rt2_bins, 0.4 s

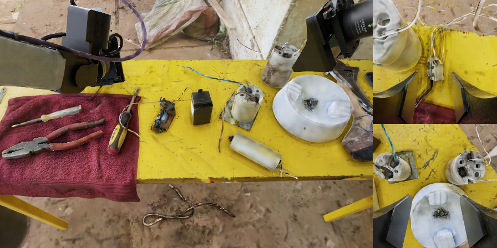R 408 -253 150, 47 53 -71, 75 -67 -1, 71. L 483 190 30, 80 12 -59, 15 -99 0, 47. Camera 37 17 479, 54 -5 -84, -5 -100 3

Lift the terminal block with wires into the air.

0 128 128 128 128 128 128 46 128 128 129 128 128 128 245
